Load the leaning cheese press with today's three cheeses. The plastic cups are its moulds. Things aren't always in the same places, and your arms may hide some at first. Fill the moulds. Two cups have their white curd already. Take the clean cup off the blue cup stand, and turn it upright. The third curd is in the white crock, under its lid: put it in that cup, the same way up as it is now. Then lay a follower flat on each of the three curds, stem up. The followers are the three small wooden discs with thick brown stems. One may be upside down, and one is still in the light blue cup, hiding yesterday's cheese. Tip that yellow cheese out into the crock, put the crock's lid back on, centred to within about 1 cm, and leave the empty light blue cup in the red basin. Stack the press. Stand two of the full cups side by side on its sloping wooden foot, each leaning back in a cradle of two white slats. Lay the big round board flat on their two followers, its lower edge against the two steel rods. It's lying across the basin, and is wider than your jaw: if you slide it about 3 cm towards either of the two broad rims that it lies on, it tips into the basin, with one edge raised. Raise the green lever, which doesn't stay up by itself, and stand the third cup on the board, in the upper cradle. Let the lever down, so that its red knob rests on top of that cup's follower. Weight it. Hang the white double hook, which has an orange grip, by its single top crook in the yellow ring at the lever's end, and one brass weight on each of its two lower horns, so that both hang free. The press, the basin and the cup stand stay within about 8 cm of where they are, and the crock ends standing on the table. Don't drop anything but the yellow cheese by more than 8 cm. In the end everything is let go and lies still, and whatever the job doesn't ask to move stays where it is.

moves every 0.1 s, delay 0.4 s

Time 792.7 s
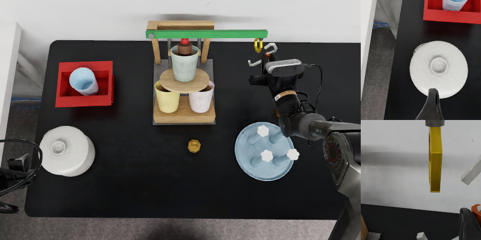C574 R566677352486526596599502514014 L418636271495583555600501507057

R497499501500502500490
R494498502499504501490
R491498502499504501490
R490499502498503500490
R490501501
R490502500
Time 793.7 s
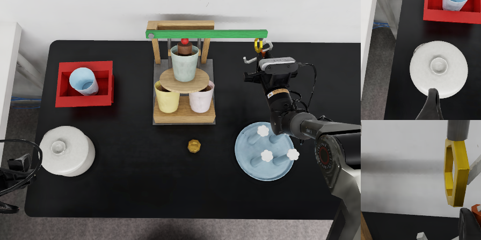C574 R562675353490525596599503510014 L418636271495583555600501507057

R492506500498499500490
R494510499498498500490
R497513499498497500490
R498515499498497500490
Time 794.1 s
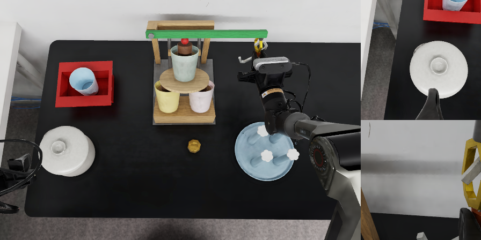C574 R558675353490525596600503509014 L418636271495583555600501507057

R499513499499496500490
R500512499500497500490
R502511500500497500490
R502510500
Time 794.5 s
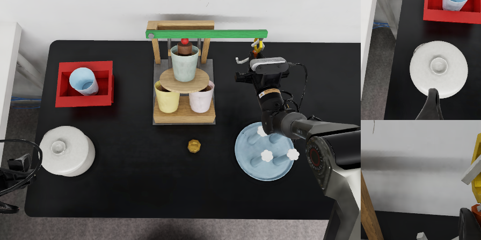C574 R557677353489526596599503511014 L418636271495583555600501507057

R502507500
R502505500
R502503499
R502503499
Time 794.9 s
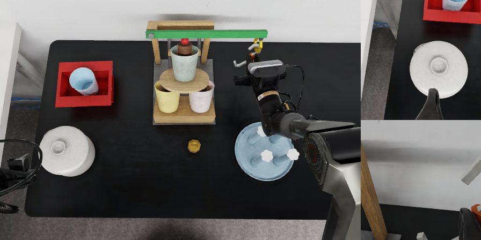C574 R556680353486526596599503514014 L418636271495583555600501507057

R502503499
R502504499
R502504499
R502504499
R502503499
R501503499
R501503499
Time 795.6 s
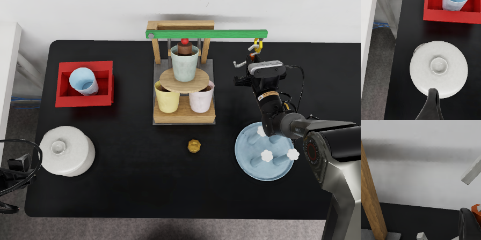C574 R556680353485525596599503515014 L418636271495583555600501507057

R501503499
R501503499
R501503499
R501503499
R501502499
R501502500
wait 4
